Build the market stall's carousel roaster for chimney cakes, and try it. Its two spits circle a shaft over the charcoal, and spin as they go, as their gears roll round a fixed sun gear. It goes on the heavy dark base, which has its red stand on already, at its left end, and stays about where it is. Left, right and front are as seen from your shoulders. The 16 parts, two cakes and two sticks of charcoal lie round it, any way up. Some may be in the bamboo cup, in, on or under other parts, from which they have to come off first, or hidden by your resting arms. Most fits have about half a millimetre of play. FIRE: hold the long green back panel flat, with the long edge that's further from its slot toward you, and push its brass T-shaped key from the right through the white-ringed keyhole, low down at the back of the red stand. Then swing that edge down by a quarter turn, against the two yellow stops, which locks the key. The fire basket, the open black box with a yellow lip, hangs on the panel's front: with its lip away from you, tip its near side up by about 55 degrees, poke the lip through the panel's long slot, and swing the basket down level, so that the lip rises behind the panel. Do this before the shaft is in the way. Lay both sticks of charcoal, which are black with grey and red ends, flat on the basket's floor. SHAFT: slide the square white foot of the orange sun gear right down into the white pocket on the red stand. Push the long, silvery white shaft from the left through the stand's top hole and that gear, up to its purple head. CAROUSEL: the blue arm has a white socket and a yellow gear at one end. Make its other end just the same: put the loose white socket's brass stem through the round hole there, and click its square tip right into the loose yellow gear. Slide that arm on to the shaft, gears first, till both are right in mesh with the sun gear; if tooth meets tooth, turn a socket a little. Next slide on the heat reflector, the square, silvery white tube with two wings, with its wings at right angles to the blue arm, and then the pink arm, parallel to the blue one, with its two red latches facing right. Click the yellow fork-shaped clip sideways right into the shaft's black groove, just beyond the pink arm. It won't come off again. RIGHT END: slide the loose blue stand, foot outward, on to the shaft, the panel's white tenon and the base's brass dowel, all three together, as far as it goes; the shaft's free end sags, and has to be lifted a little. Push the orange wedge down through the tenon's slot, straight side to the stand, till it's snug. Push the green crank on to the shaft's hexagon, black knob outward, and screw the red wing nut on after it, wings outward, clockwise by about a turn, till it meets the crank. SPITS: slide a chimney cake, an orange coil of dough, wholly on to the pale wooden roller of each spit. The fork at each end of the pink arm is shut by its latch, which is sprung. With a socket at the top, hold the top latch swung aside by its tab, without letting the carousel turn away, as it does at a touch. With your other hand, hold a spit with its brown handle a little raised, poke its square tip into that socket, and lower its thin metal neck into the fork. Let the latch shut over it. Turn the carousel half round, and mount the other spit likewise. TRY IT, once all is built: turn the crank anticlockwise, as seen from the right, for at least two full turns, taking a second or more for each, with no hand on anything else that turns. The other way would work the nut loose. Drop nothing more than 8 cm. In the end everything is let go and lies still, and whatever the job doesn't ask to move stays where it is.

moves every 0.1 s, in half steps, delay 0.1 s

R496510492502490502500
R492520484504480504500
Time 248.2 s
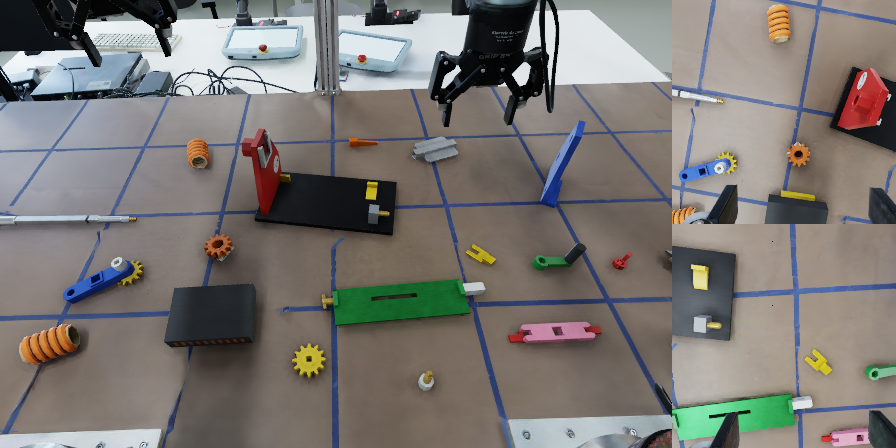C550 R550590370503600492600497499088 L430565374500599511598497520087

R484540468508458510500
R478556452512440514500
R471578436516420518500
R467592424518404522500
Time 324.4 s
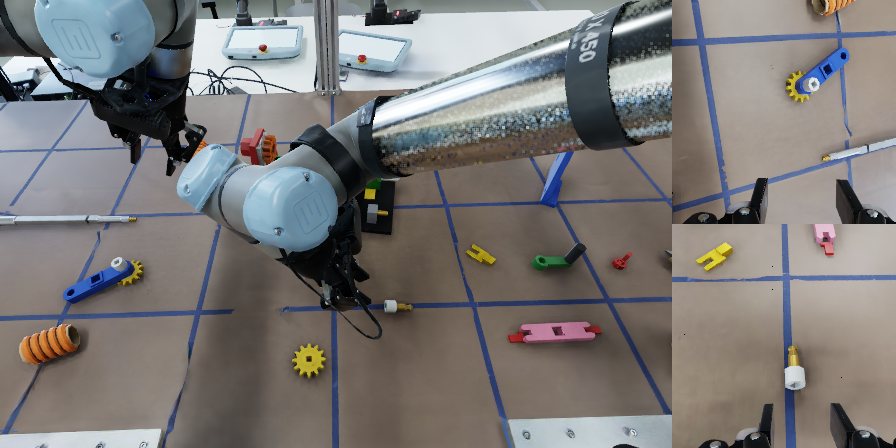C550 R509637328560580502503500400042 L422601363462592499409462516050

R498498500500500494500 L355608413450622464500
R498498502 L367632419456614466500
L377650425462606468500
L397642435470590472500
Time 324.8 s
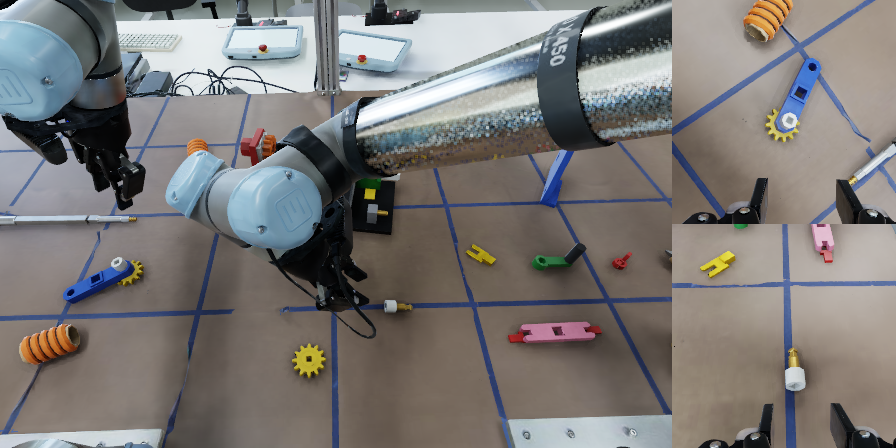C550 R508637329563578502503500400042 L407611354473596495423482561050

L414628447476574476500
L436600459482554482500
L454576472488540488500
L470548482492526492500
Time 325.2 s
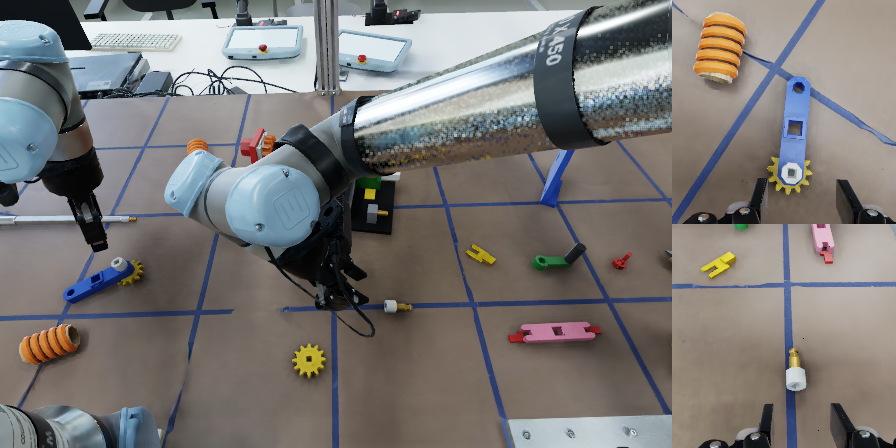C550 R508637329563578502503500400042 L396627347481598491446497584050

L482528490496514496500
L490514494498508498500
L496508498
L498504498
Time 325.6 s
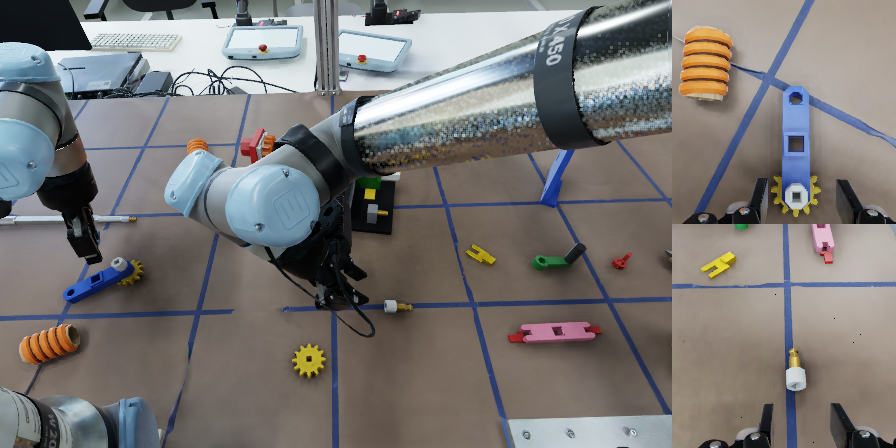C550 R508637329563578502503500400042 L393632346483598490453501588050

hold
hold
hold
hold
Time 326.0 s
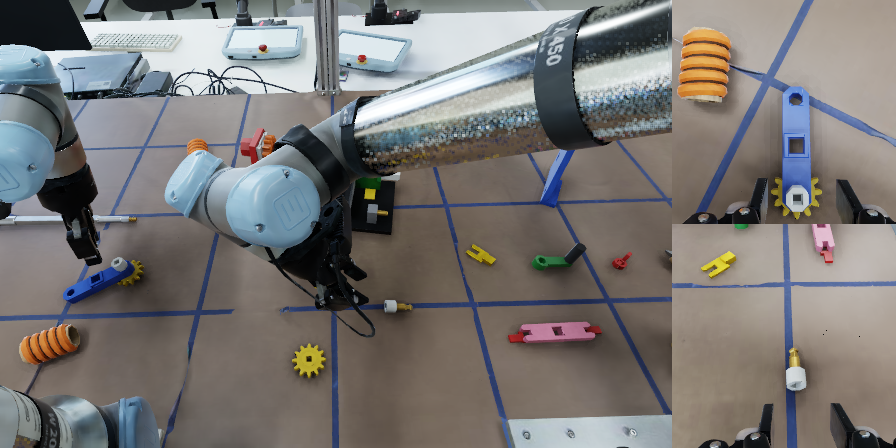C550 R508637329563578502503500400042 L393632346483598490453501588050

hold
R514516500 L496518498
R526532500 L494538496
R540552500 L490562492
R552566500 L486582490500500502500
R554570500 L484586490
R554572500 L484586490
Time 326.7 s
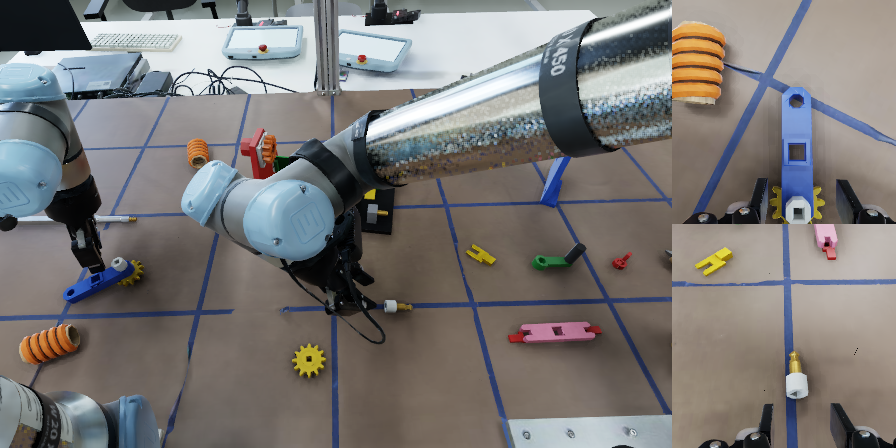C550 R512642329563578502503500400042 L392638345483598490453500588050

R548562500 L486574490
R540552500 L488562492
R528536500 L492542494
R518524500 L494528496
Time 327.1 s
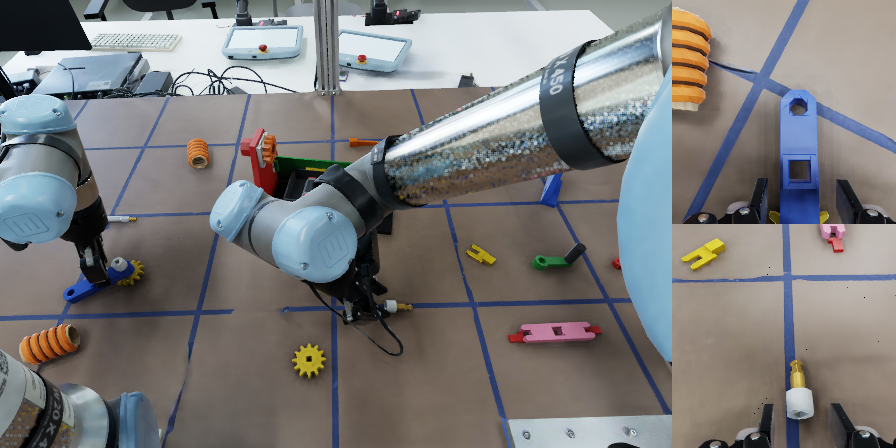C550 R518649329563578502503500400042 L390648344482598490453500588050

R510514500500500500460 L498514498500500500460
R506508500500500500460 L498506500500500500460
R502504500500500500460 L500504500500500500460
hold
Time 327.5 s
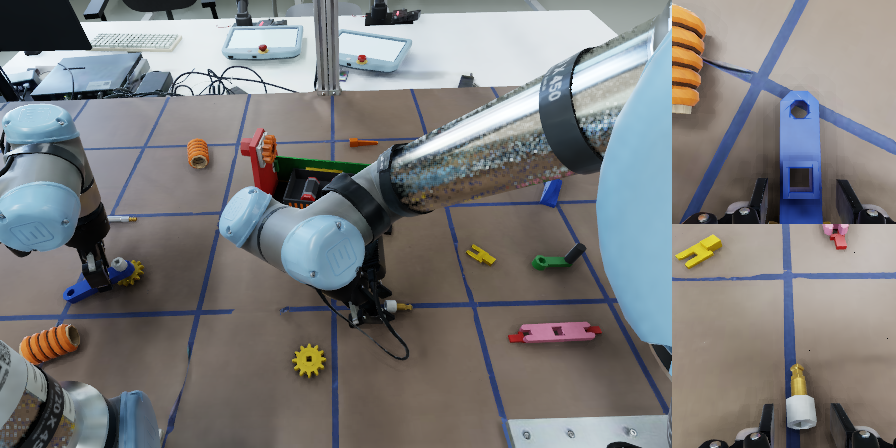C550 R520652329562578502503500400028 L389650344482598491453500588037

R500500500500500500472 L500502500500500500463
R498498500500500500480 L500502498500500500471
R498498500500500500480 L500502498500500500471
R498498500500500500480 L500502498498500500471
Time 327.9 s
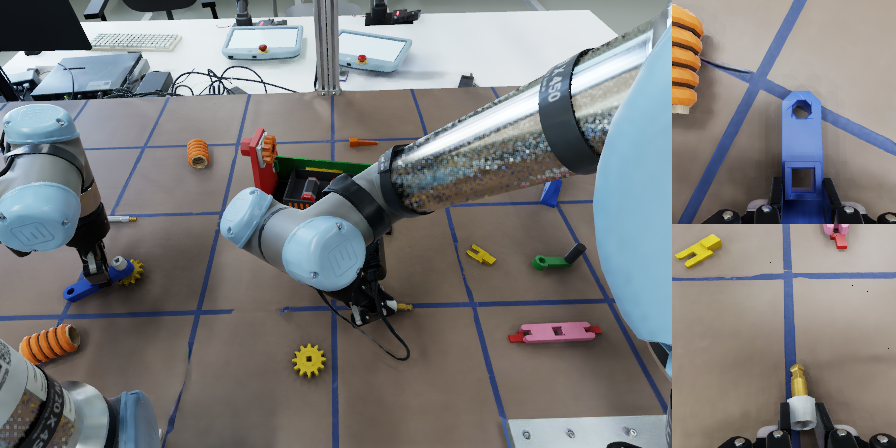C550 R520652329563578502503500400020 L389650344482598491453500588028

hold
hold
hold
L502502496
L502502496
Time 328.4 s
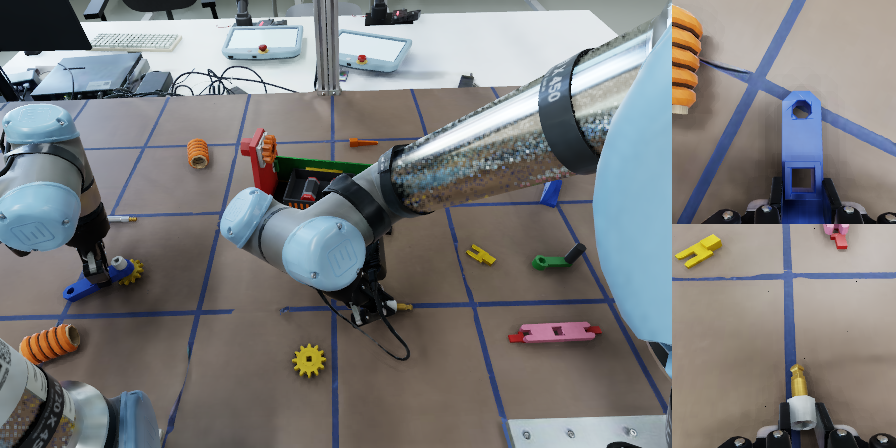C550 R520652329563578502503500400020 L389650344482598491453500588028

L502502496
R498480500 L502484496
R498462500 L502466496
R496440498502502504490 L506448494500496500490
R492422498504502506490 L510432498502492500490
R480426488510510522490 L530440492504476498490
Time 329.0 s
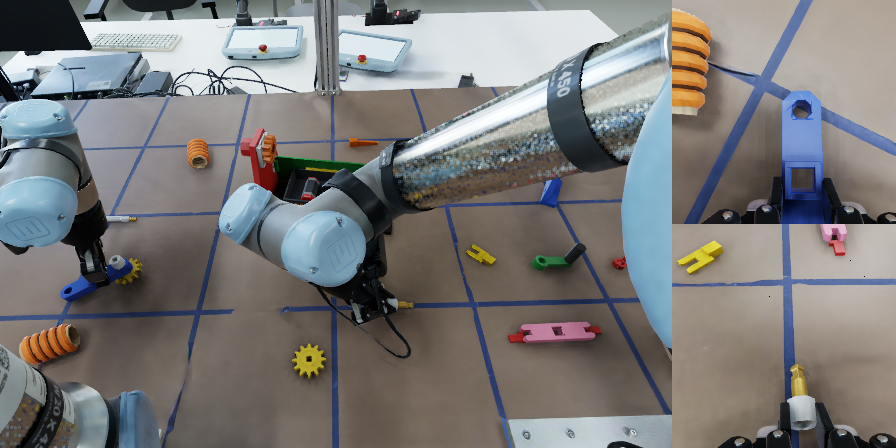C550 R520649329563578502503500400020 L390647343482598490453501588028

R468436480514516534490 L548452486504462496490
R450450468522526554490 L578470477506438494490
R434460459527534572490 L602484467506418492490
R422466451531540584490 L624494459506400490490
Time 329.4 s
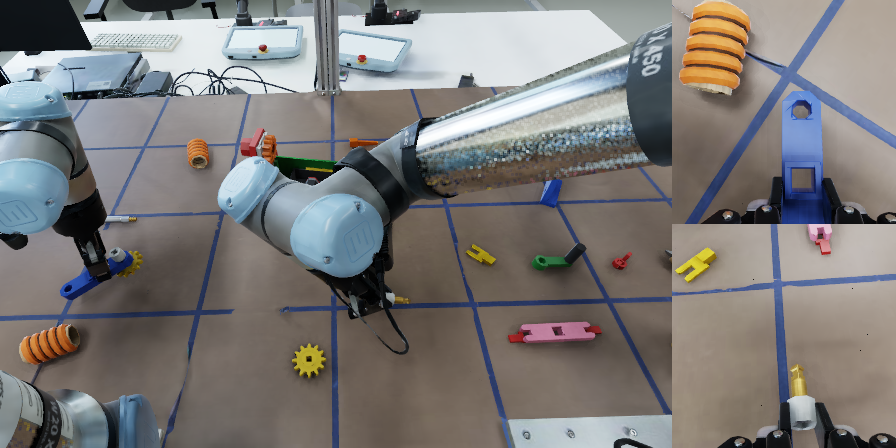C550 R517641326552585503497505400020 L395642341485598489440500580028

R414470447535544594490 L638500453506386490490
R408470445537546598490 L648502447502378490490
R406468445537548600490 L652504445500374490490
R406466443537548600490 L656504445496374490490
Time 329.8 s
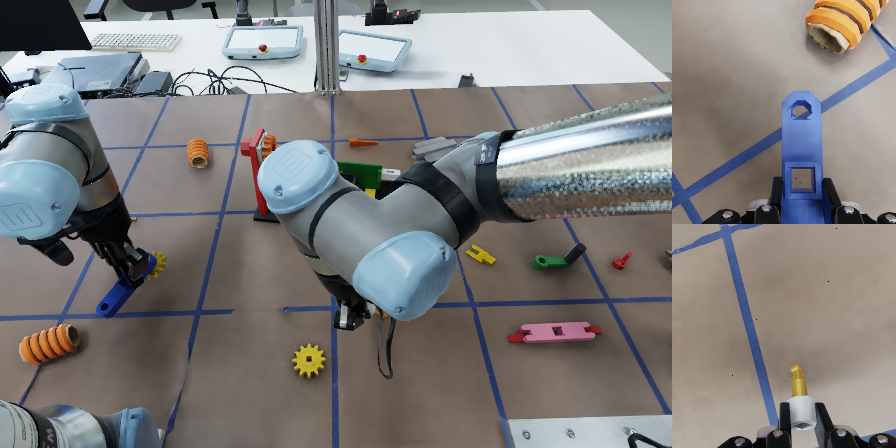C550 R508639320519598510475514404020 L410642336495599487411501546028

R406466443537548602490 L656504445494372490490
R410464443537546600490 L656504443490372492490
R412464443535546598490 L656504443486372492490
R424466449531540586490 L656504443482374492490
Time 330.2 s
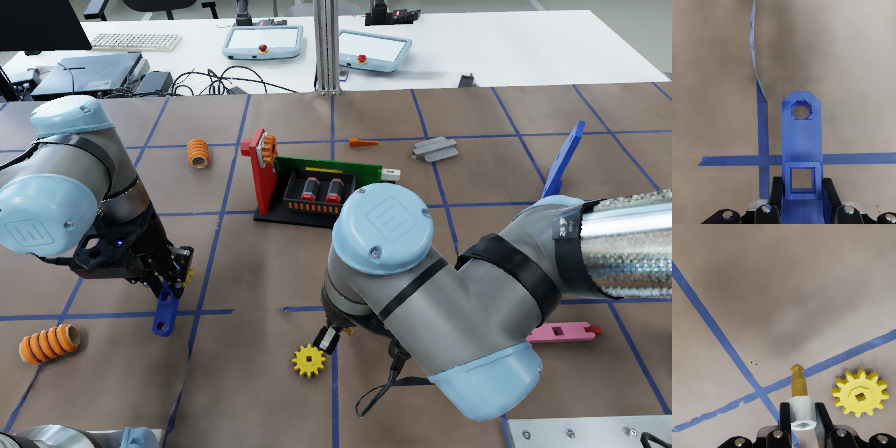C550 R495636313477593528448513416020 L431642329508599485401506488028

R436468453527534574490 L656504443478374492490
R450474462522526560490 L652504445476378492490
R460478468516522548490 L650504447474382494490
R474484478510514532490 L638506451476396494490
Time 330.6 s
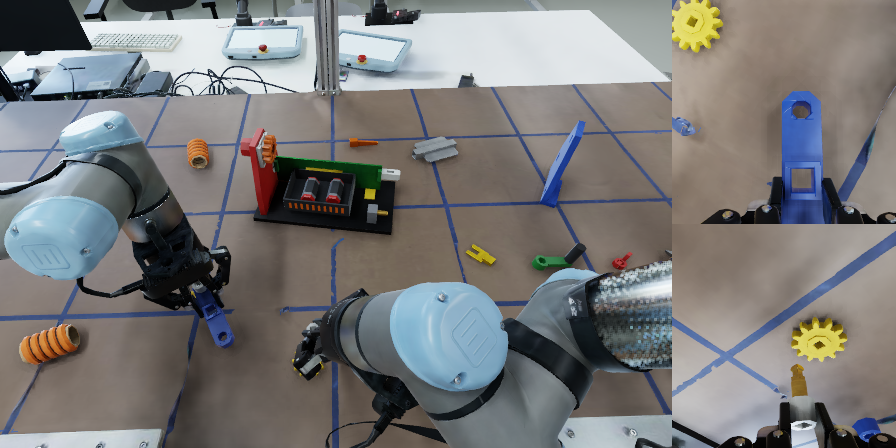C550 R488633309458581541435505424020 L448643323518597484417506445028

R482490486506508520490 L628508451478410496490
R490494492504504512490 L614512453484434496490
R494496496502502506490 L604516453488456498490
R496498498 L586518459494474498490
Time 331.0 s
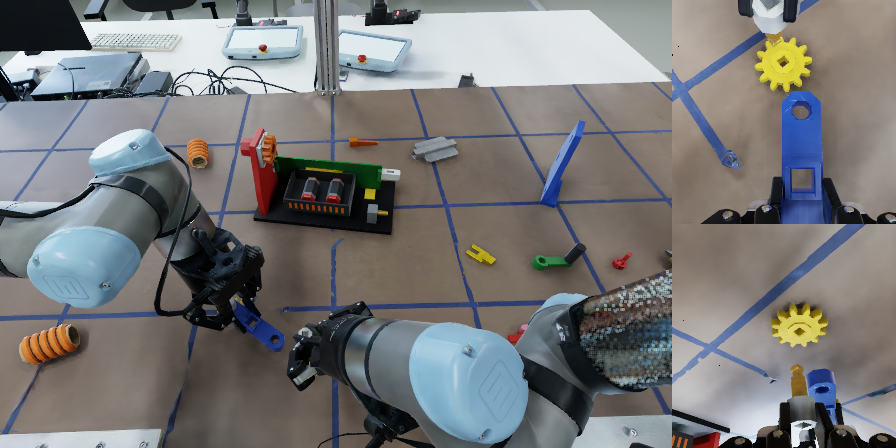C550 R486631307452575546431500427020 L463644318526595484444501417028

R496498498 L570518465496486498490
L548512474498492500490
L530508484
L516504490
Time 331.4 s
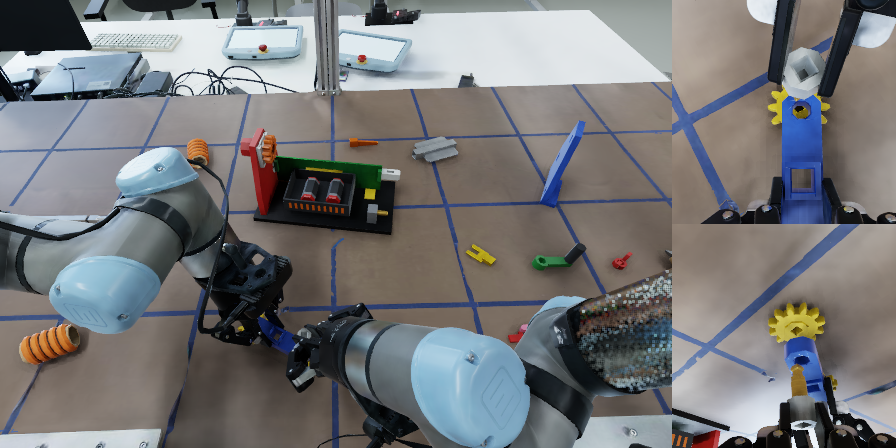C550 R486631307451574546431500428020 L472646314528595484452500413028

L508502494
L504500496
hold
hold
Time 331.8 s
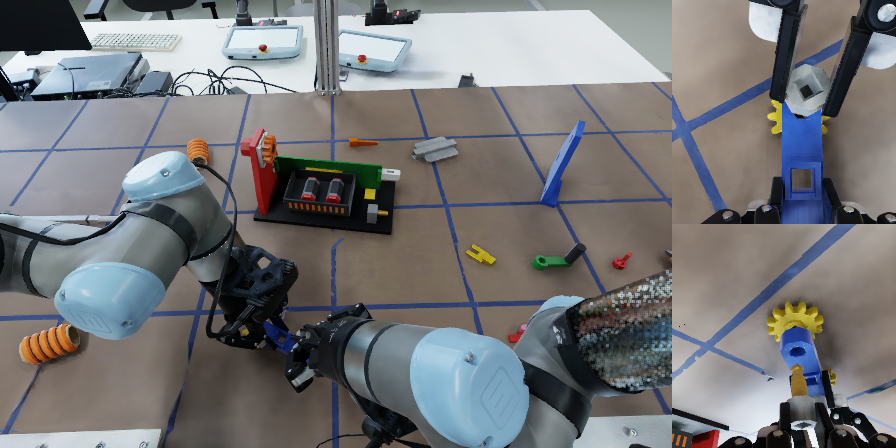C550 R485631307451574546431500428020 L473647313528595484452500412028

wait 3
R502508500498500500490 L500502502
R502516498496498502490 L500508502500500498490
R502524498 L500512502
R502530496494498502490 L498514502498498498490
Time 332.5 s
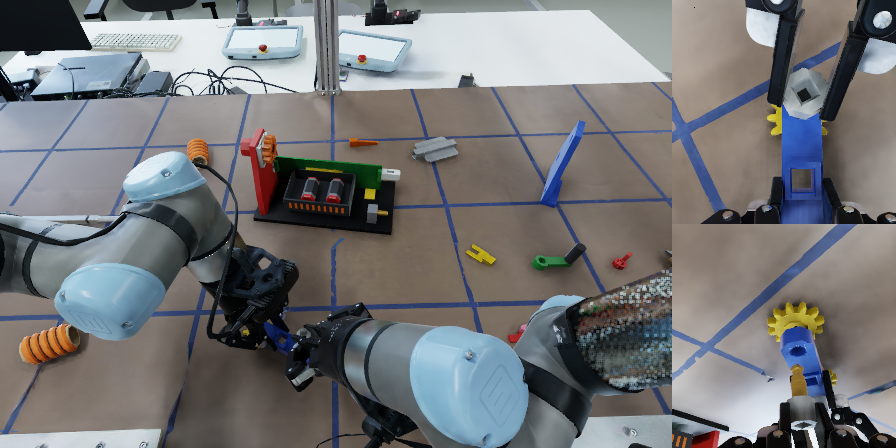C550 R485632307451574546431499427020 L474647312528595484452500412028

R502524496 L498512502
R500518496 L498508502
R500516498 L498506502
R500518498
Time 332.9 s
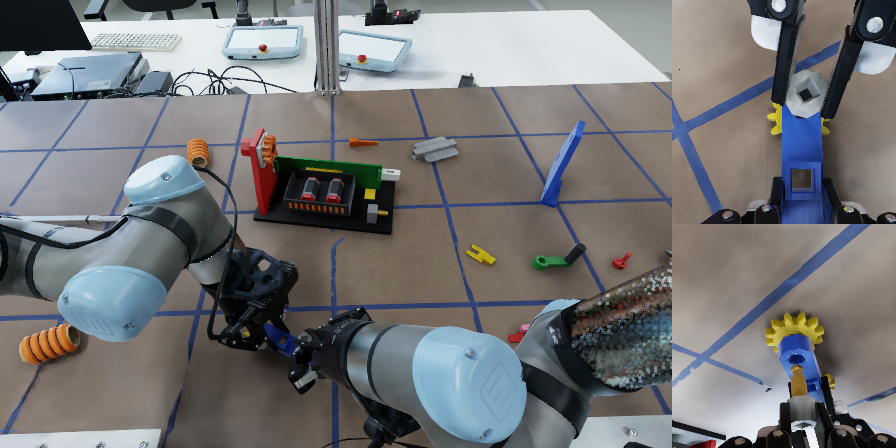C550 R485634306450574544432497427020 L474648313529594484453499412028

R500520498
R500524498
R500524498
R500522498
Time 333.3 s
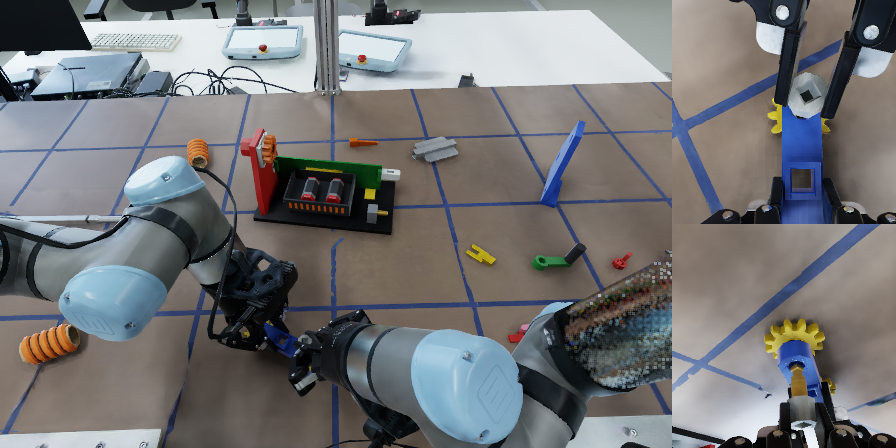C550 R485637306450575544432497427020 L473649313529594484453499412028

R500516498
R502512498
R502508498
R502506498
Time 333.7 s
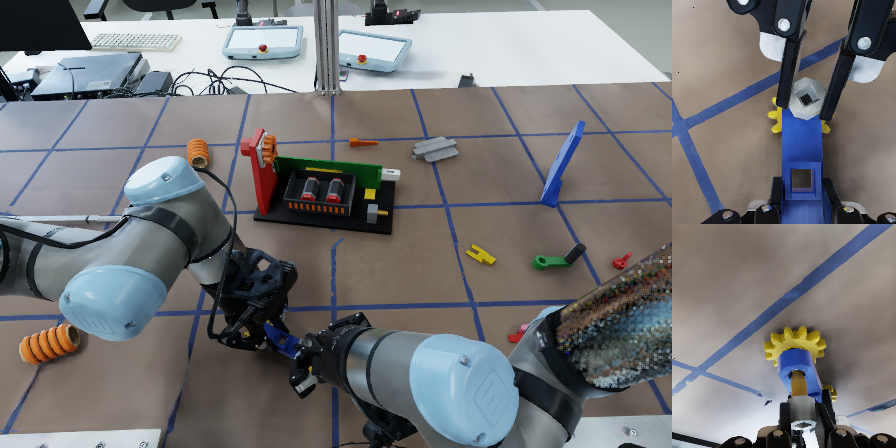C550 R485638306450575544432497427020 L473649313529594484453499412028

R500504500
hold
hold
hold
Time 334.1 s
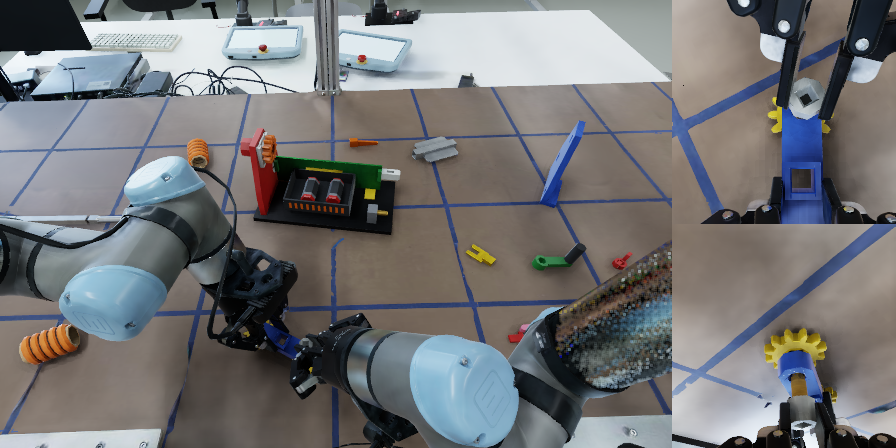C550 R485639306450575544432497427020 L473649313529594484453499412028

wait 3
R500506500
R500512500
R500518500 L500500500500500500514
R502520498 L500500500500500500514
R502516498 L500500500500500500514
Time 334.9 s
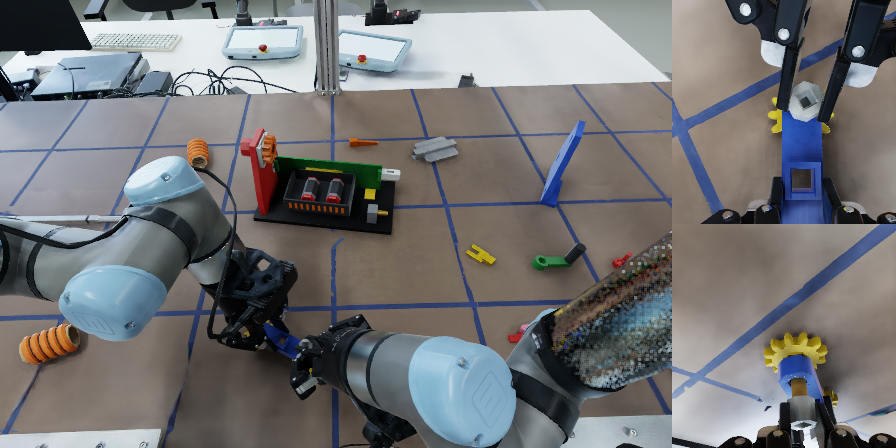C550 R485640306450575544432497427020 L473649313529594484453499412028

R502512498 L502500500500500498514
R502508498 L502500500500500498511
R502504500
hold
